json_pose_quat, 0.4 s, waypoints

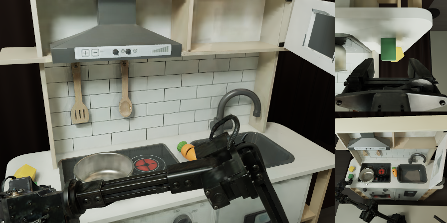R 291 373 112, 86 -2 -51, 3 100 1, 49. Camera -200 336 460, 84 -39 -38, -41 -91 3
{"arm": {"position": [0.291, 0.373, 0.112], "rotation": [0.497, 0.014, 0.868, -0.001], "gripper": 0.049}}

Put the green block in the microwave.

{"arm": {"position": [0.334, 0.363, 0.091], "rotation": [0.494, 0.009, 0.869, 0.004], "gripper": 0.050}}
